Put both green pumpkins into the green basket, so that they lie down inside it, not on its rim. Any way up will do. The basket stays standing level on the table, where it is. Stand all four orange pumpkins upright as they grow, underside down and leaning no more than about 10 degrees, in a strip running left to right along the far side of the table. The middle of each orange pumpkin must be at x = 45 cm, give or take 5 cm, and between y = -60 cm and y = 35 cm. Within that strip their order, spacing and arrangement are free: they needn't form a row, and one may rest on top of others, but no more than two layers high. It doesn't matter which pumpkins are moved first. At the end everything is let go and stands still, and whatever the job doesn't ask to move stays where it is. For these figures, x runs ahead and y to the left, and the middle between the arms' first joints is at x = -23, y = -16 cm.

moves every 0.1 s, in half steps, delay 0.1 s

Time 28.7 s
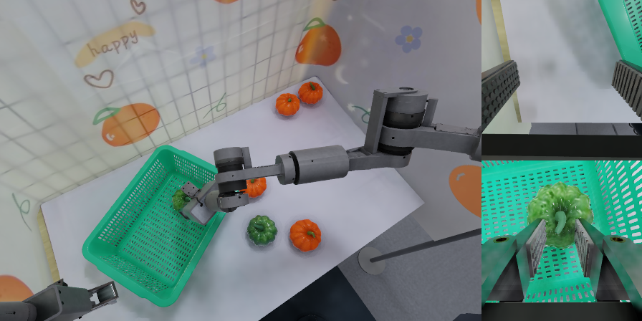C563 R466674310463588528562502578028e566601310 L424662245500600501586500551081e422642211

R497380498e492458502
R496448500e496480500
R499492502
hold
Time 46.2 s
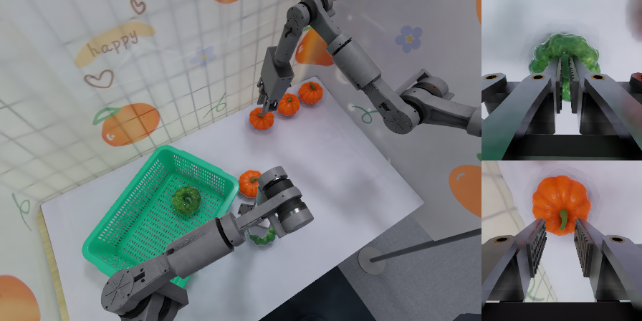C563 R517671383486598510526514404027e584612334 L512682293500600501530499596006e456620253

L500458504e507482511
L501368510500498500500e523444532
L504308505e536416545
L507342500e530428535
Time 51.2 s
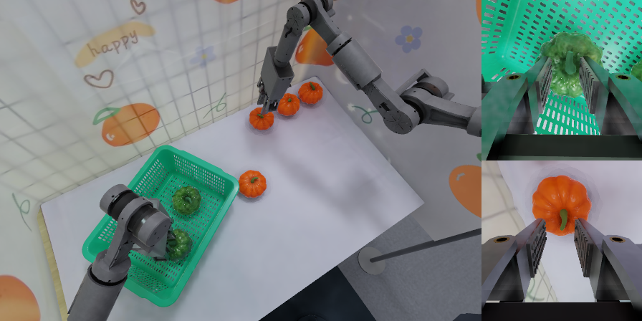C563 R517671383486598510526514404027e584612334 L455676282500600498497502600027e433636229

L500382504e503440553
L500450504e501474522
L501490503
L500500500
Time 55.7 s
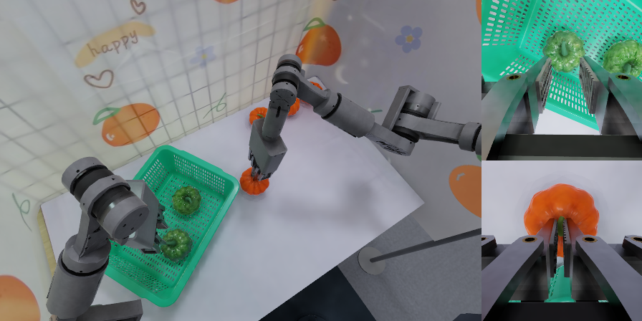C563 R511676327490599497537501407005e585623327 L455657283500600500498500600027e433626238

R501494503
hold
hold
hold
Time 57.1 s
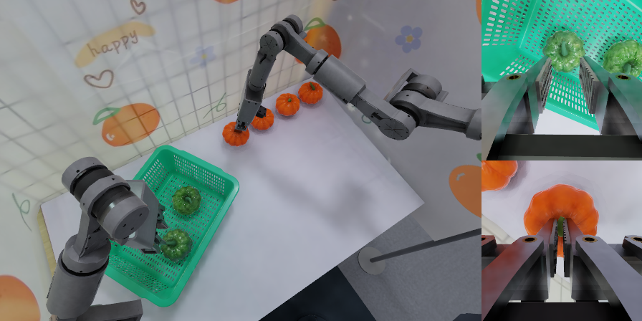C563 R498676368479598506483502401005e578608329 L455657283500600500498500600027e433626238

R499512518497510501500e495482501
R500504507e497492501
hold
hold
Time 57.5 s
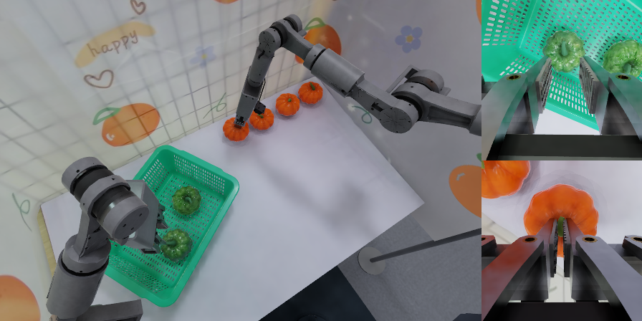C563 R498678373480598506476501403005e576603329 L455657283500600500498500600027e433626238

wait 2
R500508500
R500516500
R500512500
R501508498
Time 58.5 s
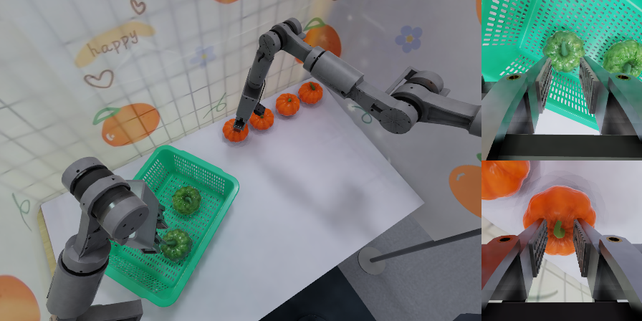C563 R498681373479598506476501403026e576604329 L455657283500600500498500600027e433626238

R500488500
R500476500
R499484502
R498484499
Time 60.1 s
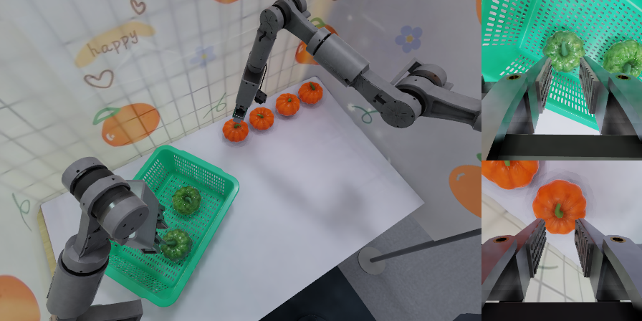C563 R498667373480598506476501403028e575599329 L455657283500600500498500600027e433626238

hold
hold
hold
hold
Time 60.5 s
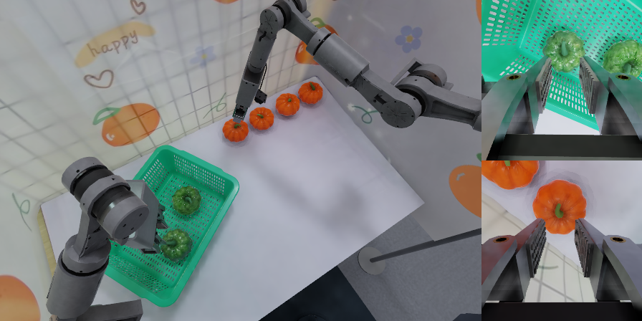C563 R498667373480598506476501403028e575599329 L455657283500600500498500600027e433626238

hold
hold
hold
hold
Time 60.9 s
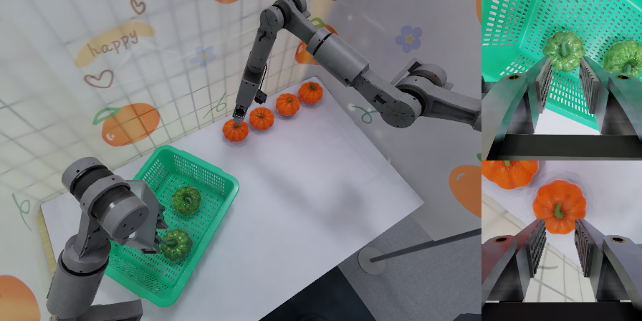C563 R498667373480598506476501403028e575599329 L455657283500600500498500600027e433626238

hold
hold
hold
hold
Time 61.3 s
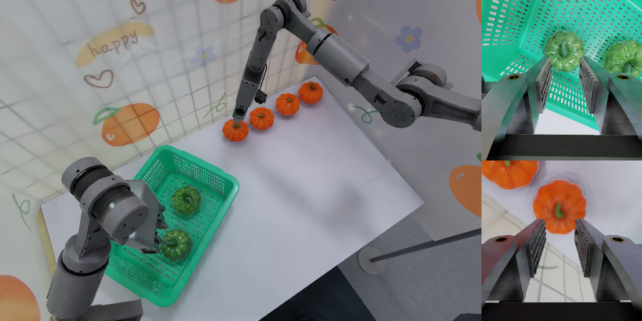C563 R498667373480598506476501403028e575599329 L455657283500600500498500600027e433626238

done
